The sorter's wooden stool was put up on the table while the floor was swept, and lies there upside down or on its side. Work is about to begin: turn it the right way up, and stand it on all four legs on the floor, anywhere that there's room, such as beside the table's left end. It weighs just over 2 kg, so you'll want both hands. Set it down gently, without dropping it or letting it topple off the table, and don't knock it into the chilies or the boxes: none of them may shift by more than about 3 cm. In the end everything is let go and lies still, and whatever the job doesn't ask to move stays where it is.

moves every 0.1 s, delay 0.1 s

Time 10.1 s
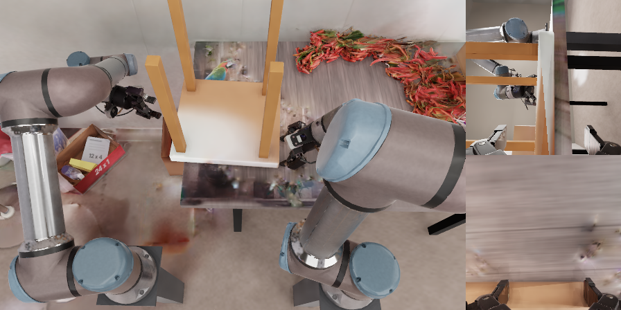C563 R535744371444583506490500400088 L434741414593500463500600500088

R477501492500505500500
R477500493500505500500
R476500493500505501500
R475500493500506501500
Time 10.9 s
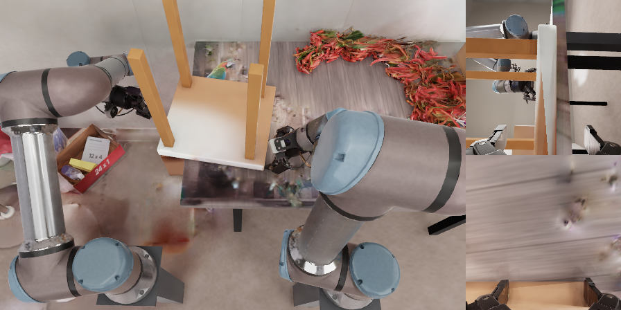C563 R525744368445582511481500402088 L434741414593500463500600500088

R512473493
R526457491
R542444497
R553436503
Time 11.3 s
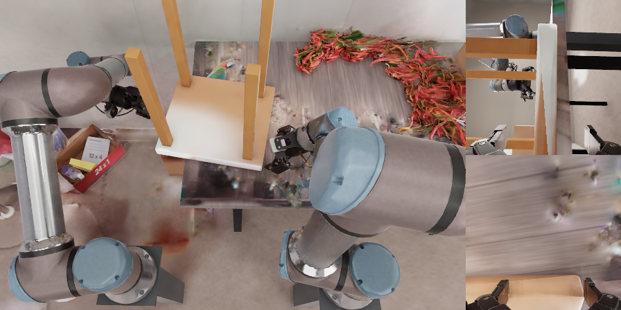C563 R526739366445583511479500402088 L434741414593500463500600500088

R560433508
R548448507
R550447508
R552446510
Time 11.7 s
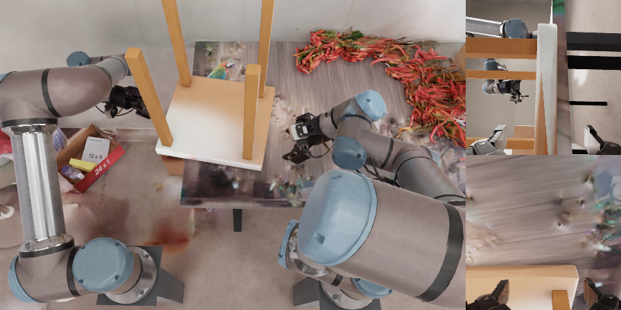C563 R539724368445583511479500402088 L434741414593500463500600500088

R558440512
R563436514
R549449510
R551448510
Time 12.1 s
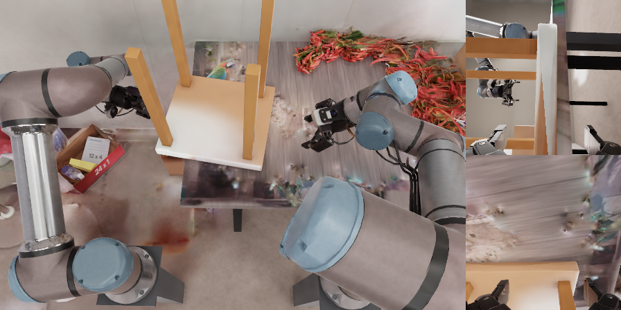C563 R552711371445583511479500402088 L434741414593500463500600500088

R552446510
R558441512
R563436514
R549450511
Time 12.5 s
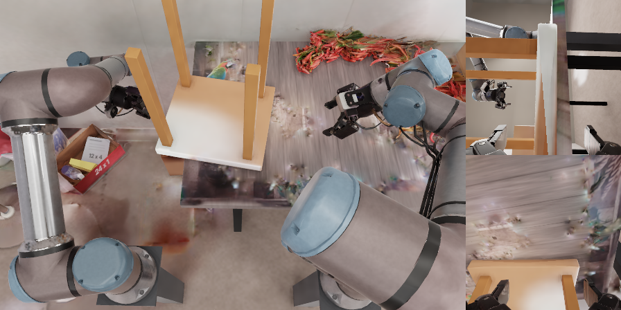C563 R565698374445583512479500402088 L434741414593500463500600500088

R551449511
R552447511
R558441513
R563436514
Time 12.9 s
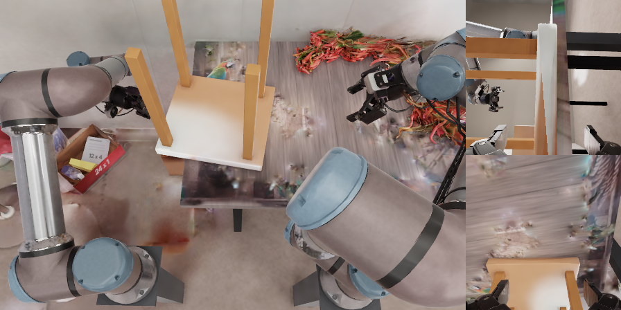C563 R578684377445583512479500402088 L434741414593500463500600500088

R549450511
R551449511
R552448511
R558442513
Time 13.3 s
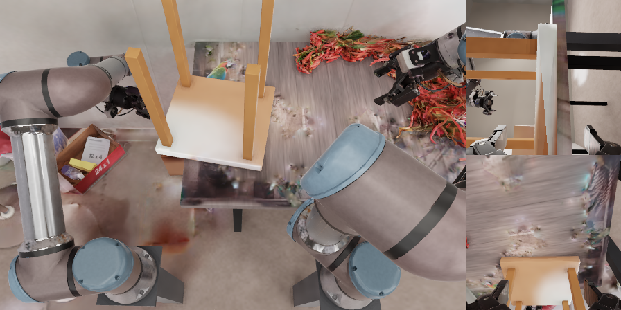C563 R591671380445583512479500402088 L434741414593500463500600500088

R547454510
R533467507
R519482503
R509491501
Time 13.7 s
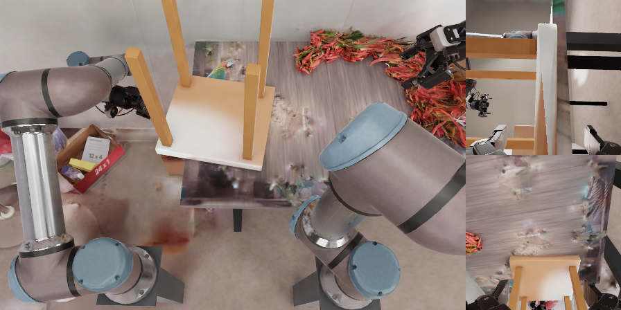C563 R602659383445583512479500402088 L434741414593500463500600500088

R504496500
R502499500
hold
hold
